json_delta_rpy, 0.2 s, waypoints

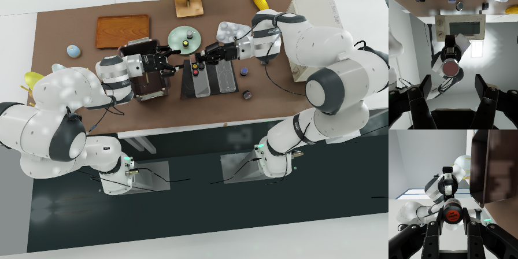R 362 -60 235, -8 100 -4, 0 -4 -100, 34. L 361 16 241, 10 -99 -4, 99 9 4, 70. Camera -209 7 1086, 28 -2 -96, -10 -99 -1

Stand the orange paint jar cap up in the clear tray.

{"right": {"position": {"x": 2.8, "y": -26.1, "z": -45.9}, "rotation": {"roll": -28.1, "pitch": -1.6, "yaw": 0.2}, "grip": 0.00}, "left": {"position": {"x": 51.7, "y": 1.0, "z": -29.5}, "rotation": {"roll": 22.8, "pitch": -17.2, "yaw": -8.9}, "grip": 0.88}}
